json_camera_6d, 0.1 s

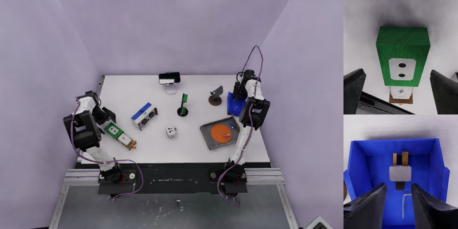R 456 -117 1130, 11 14 98, 96 24 -14, 33. L -390 75 995, -3 53 85, 58 -68 44, 85. Camera 951, 0 -52 -85
{"right": {"position": [0.456, -0.117, 1.130], "rotation": [0.253, -0.962, 0.107, 0.961, 0.237, -0.140], "gripper": 0.033}, "left": {"position": [-0.390, 0.075, 0.995], "rotation": [-0.812, -0.507, 0.287, 0.582, -0.680, 0.445], "gripper": 0.085}}

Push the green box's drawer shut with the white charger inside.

{"right": {"position": [0.456, -0.115, 1.132], "rotation": [0.256, -0.960, 0.117, 0.961, 0.240, -0.139], "gripper": 0.033}, "left": {"position": [-0.387, 0.070, 0.996], "rotation": [-0.813, -0.495, 0.307, 0.582, -0.689, 0.431], "gripper": 0.086}}
